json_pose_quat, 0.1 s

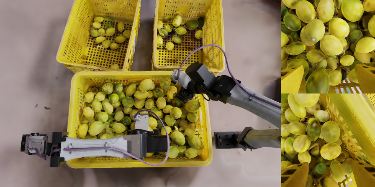R 239 -176 292, 19 43 -88, 88 -48 -4, 66. L 30 -15 274, 17 -13 -98, 5 -99 14, 78. Camera 43 10 1070, 22 -1 -98, -1 -100 1
{"right": {"position": [0.239, -0.176, 0.292], "rotation": [0.140, -0.837, -0.491, -0.196], "gripper": 0.066}, "left": {"position": [0.030, -0.015, 0.274], "rotation": [0.066, 0.994, 0.032, 0.082], "gripper": 0.078}}

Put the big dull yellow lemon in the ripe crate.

{"right": {"position": [0.238, -0.176, 0.289], "rotation": [0.140, -0.838, -0.491, -0.194]}, "left": {"position": [0.030, -0.016, 0.274], "rotation": [0.070, 0.994, 0.031, 0.082], "gripper": 0.079}}
